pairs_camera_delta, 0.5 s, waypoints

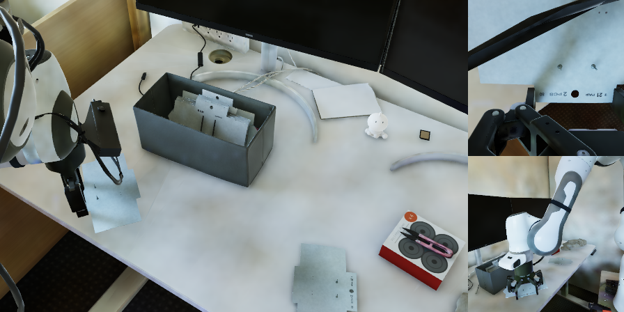R -308 84 1044, 1 68 73, 33 69 -65, 79. Camera 915, 0 -67 -74

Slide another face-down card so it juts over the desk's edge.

position x=-83 y=+26 z=+37 rotation rx=+0.7 ry=-10.4 rz=-10.4 grip=-12
